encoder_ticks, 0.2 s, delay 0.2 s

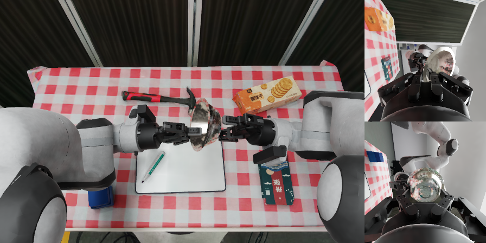R joints -6 27 -10 -132 85 62 67, 449 -103 265, 0 94 34, -1 -34 94, 85. L joints -6 25 2 -135 -98 80 24, 447 -50 227, -1 -98 20, 1 20 98, 9. Camera 194 -18 897, 39 1 -92, -1 -100 -1
1980,2355,1931,546,3013,2753,2808,85,1975,2335,2069,516,927,2956,2323,9

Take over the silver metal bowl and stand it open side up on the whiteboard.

1949,2369,1879,578,2941,2748,2815,85,1958,2285,2078,496,955,3060,2299,0
